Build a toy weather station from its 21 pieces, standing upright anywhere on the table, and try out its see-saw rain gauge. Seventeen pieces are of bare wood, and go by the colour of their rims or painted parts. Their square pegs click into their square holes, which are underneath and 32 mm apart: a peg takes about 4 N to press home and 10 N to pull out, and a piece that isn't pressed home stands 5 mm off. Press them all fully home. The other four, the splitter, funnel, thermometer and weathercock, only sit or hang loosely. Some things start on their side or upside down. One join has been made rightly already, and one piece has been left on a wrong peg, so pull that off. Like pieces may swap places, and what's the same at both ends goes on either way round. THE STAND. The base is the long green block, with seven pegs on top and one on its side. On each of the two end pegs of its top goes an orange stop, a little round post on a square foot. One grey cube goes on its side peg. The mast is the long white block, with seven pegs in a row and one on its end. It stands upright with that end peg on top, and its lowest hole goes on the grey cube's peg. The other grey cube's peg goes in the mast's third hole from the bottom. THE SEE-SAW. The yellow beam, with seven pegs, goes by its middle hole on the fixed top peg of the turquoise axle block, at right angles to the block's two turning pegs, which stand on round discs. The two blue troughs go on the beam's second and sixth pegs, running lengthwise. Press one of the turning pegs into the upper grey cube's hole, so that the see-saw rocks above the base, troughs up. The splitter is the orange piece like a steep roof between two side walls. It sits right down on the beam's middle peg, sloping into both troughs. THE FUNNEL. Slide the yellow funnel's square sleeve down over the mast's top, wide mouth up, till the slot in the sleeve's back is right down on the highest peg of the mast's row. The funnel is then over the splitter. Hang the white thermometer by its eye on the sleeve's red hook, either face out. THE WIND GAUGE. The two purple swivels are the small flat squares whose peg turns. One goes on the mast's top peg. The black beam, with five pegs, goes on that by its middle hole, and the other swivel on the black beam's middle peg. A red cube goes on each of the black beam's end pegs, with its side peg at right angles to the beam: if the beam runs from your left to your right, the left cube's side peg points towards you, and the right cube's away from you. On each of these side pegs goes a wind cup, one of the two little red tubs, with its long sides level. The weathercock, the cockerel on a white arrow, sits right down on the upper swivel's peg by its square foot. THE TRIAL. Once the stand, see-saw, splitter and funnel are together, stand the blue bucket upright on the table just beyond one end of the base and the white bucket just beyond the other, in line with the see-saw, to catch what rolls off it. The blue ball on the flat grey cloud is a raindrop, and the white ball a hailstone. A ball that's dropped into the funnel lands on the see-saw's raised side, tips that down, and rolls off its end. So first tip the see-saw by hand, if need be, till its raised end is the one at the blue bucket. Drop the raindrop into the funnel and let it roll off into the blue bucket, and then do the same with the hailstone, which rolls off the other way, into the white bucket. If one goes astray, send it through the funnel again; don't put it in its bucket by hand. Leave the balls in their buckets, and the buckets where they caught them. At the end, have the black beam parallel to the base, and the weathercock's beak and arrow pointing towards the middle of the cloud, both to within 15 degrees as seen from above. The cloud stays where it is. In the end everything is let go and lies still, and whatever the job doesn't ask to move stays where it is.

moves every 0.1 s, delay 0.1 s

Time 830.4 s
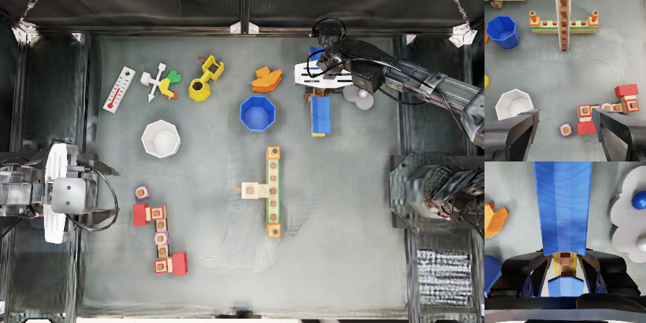C584 R550709316499600500400499502031 L446652252558581499502500600055

hold
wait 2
R497489503501501501490
R494478506502500503490
R494470505503500503490
